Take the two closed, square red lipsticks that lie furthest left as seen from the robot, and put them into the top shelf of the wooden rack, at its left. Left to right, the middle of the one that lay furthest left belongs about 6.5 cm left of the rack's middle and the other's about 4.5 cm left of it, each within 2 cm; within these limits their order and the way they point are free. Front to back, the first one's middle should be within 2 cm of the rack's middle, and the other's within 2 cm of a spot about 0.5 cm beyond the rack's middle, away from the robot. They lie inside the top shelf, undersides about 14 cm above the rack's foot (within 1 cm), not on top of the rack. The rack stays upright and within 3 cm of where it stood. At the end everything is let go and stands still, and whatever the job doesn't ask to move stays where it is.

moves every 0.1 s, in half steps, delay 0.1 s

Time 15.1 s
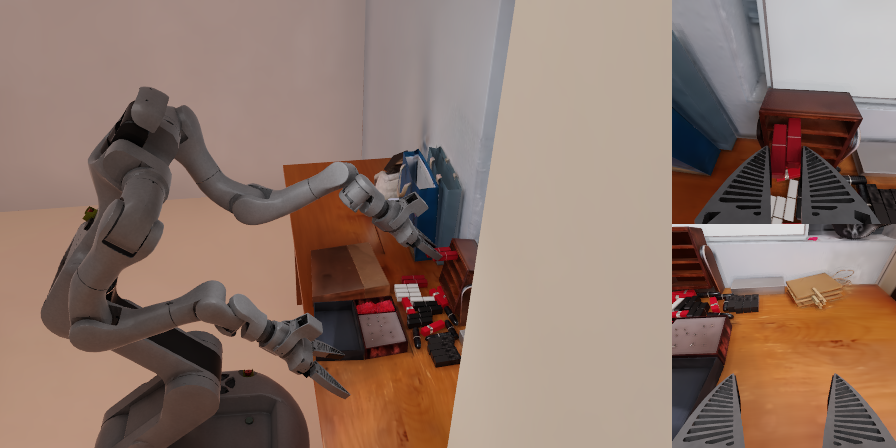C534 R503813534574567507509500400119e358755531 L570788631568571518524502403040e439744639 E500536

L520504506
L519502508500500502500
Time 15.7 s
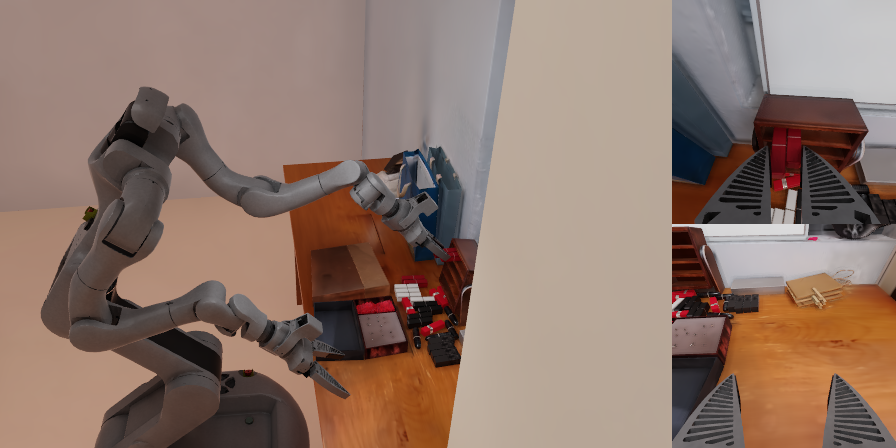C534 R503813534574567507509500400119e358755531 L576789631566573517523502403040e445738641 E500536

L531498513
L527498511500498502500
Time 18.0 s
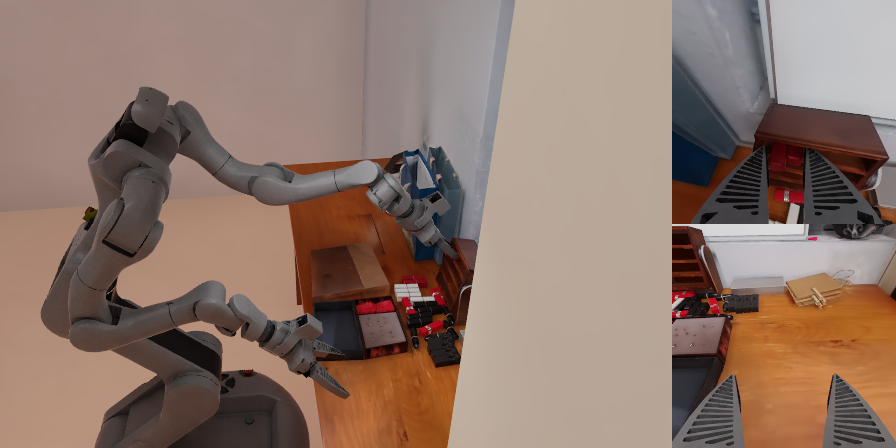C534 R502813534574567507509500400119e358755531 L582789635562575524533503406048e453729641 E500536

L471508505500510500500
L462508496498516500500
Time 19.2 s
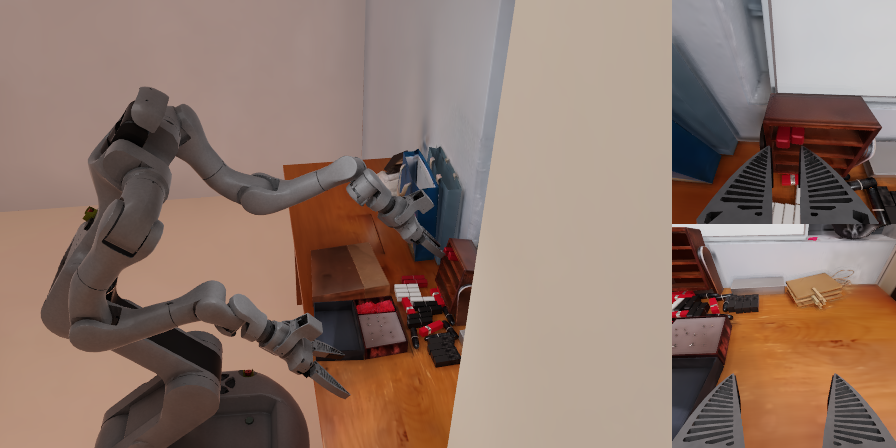C534 R503813534574567507509500400119e358755531 L573790635566574515520502402034e443740648 E500536

L498502498500500500492
L498502498500500500492
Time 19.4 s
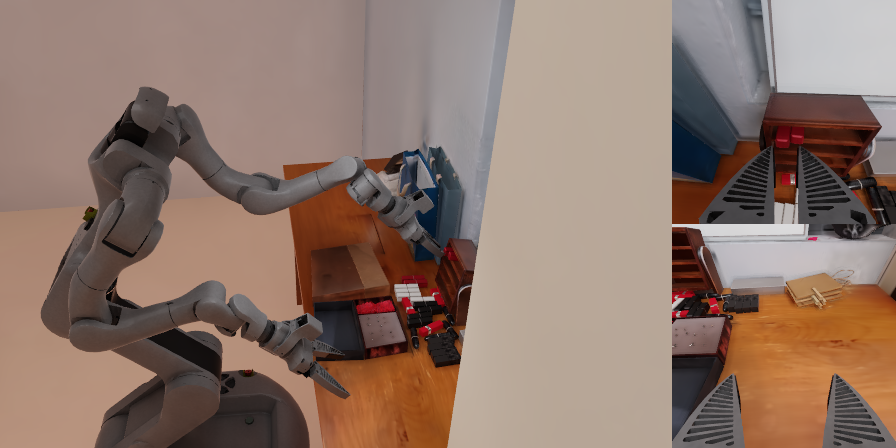C534 R503813534574567507509500400119e358755531 L573790635566574515520502402027e443740648 E500536

L500500500500500500492
L500500500500500500493
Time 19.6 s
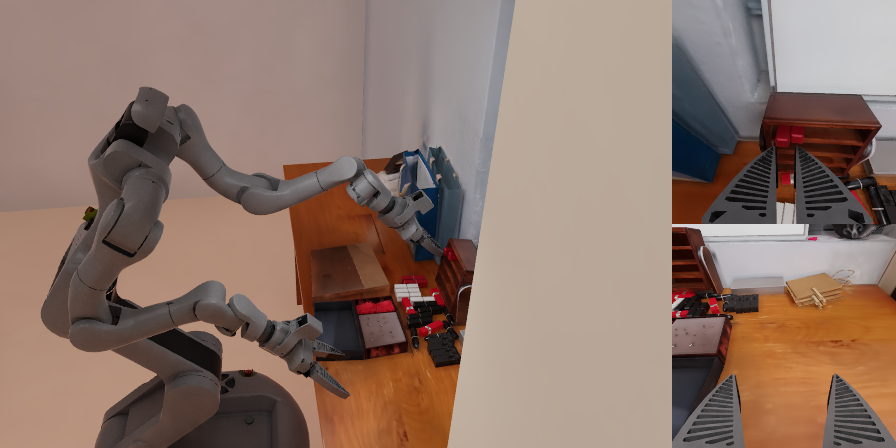C534 R503813534574567507509500400119e358755531 L573790635566574515520502402021e443740647 E500536

hold
hold
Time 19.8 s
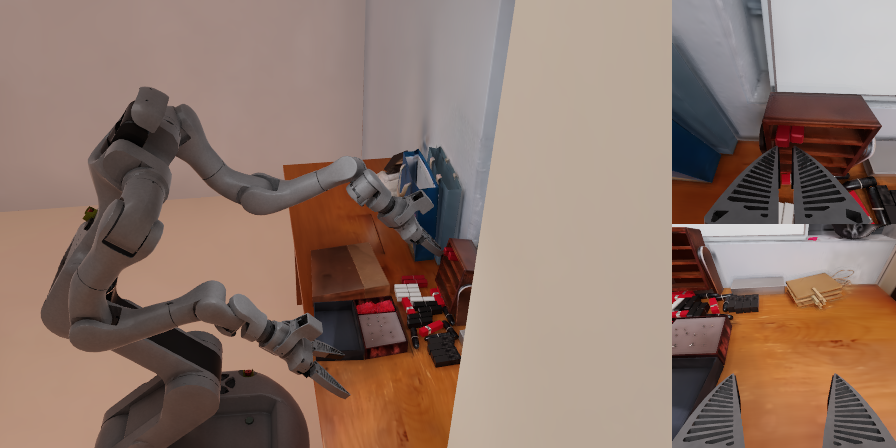C534 R502813534574567507509500400119e358755531 L573790635566574515520502402016e443740647 E500536

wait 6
L506502499
L514504497
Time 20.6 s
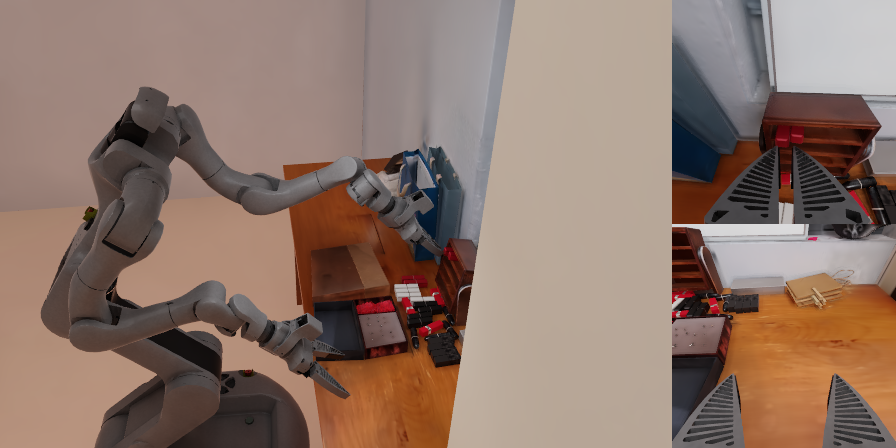C534 R502813534574567507509500400119e358755531 L573791635566574515520502402016e443740647 E500536

L518502500
L520502504
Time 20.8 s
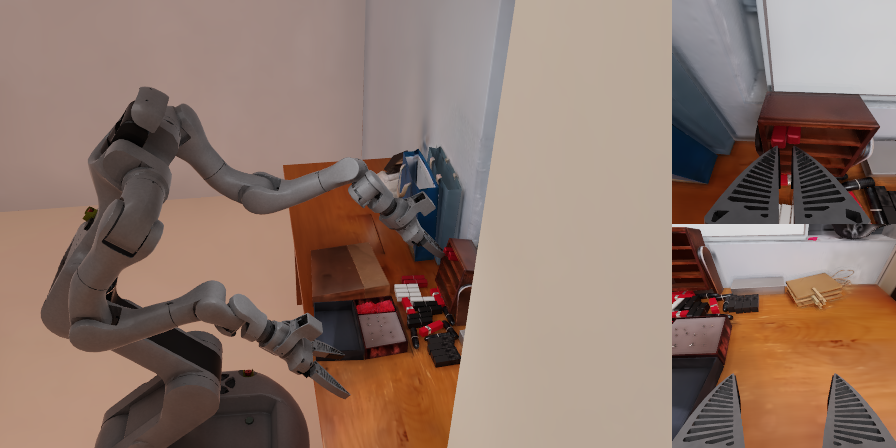C534 R502813534574567507509500400119e358755531 L575791634565574514520501402016e444739647 E500536

L515500508
L511500507
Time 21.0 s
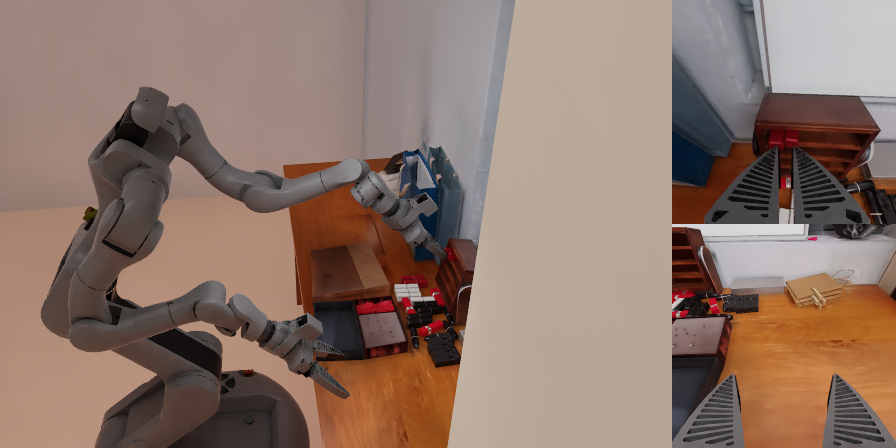C534 R502813534574567507509500400119e358755531 L576792634565574514520501402016e445738648 E500536

L507498507
L503498506
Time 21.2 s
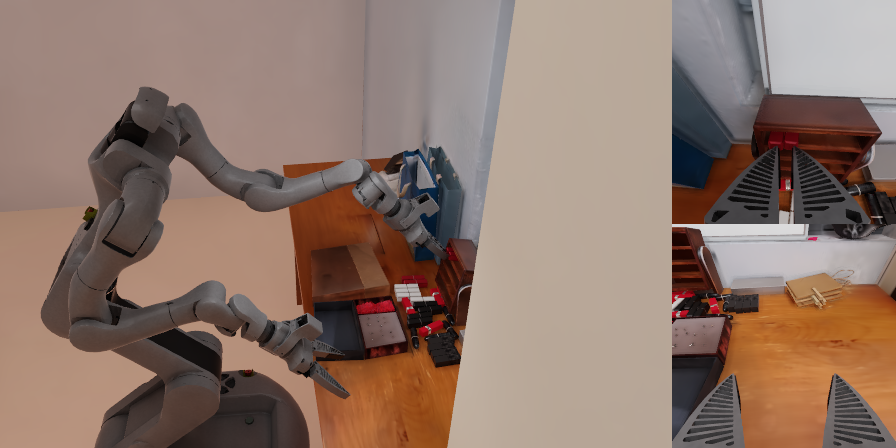C534 R502813534574567507509500400119e358755531 L577792634565574514520501402016e446737648 E500536

L501496506
L501498506
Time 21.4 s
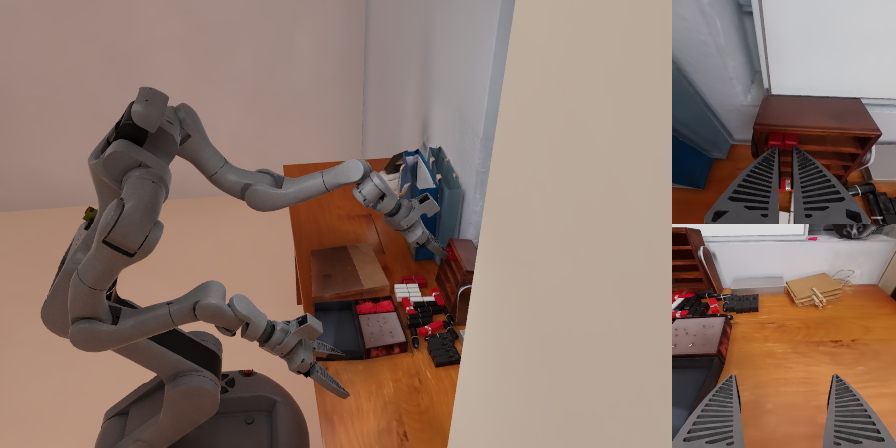C534 R502813534574567507509500400119e358755531 L577792634565574514520501402016e446737648 E500536

L501498506
L501498506
L502498504
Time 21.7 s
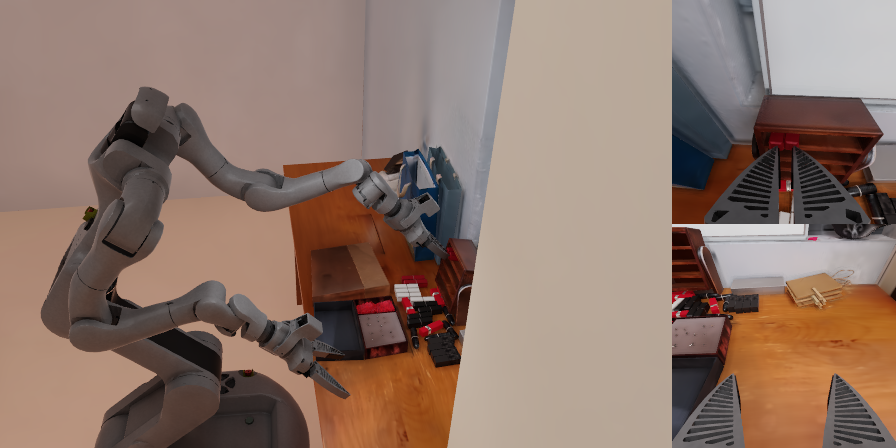C534 R502813534574567507509500400119e358755531 L577792634565574514520501402016e446737648 E500536

L502498504
hold
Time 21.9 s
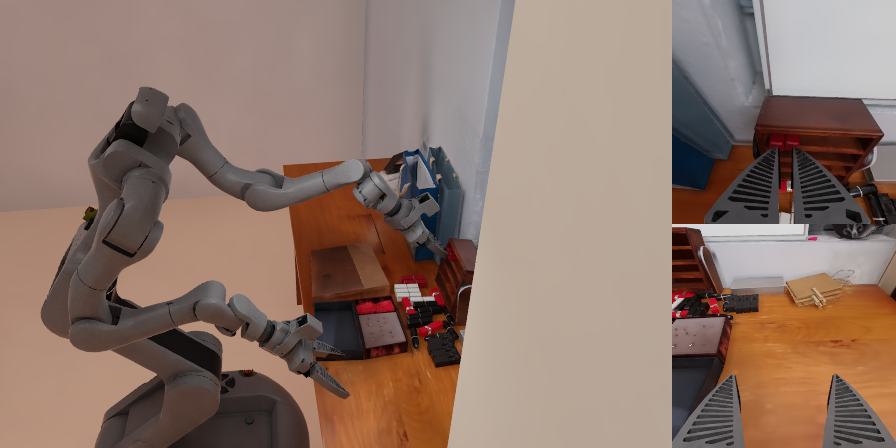C534 R502813534574567507509500400119e358755531 L577792634566574515520501402016e446737648 E500536

hold
hold
